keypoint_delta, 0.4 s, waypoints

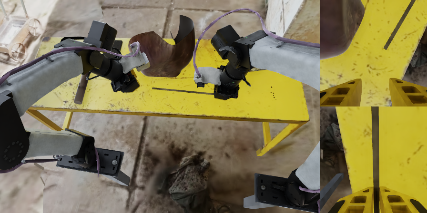R 133 654 362, -19 98 5, 18 -1 98, 6. L -138 612 400, 46 86 19, 37 1 -93, 29. Camera 728, -8 89 44, 100 9 0

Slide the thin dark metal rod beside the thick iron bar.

R491488501495498500490498489 L547493501497498470525499467
